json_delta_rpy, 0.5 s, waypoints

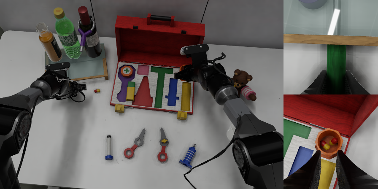R 512 -139 101, 55 18 -82, 30 -95 0, 18. L 419 289 14, 26 8 -96, 28 -96 -1, 20. Camera 4 -22 954, 42 4 -91, 10 -99 0

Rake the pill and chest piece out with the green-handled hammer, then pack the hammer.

{"right": {"position": {"x": 0.2, "y": 0.1, "z": -0.2}, "rotation": {"roll": 0.1, "pitch": 0.0, "yaw": 0.0}}, "left": {"position": {"x": -19.6, "y": -4.1, "z": 1.0}, "rotation": {"roll": -0.1, "pitch": -0.6, "yaw": -0.1}, "grip": 0.00}}
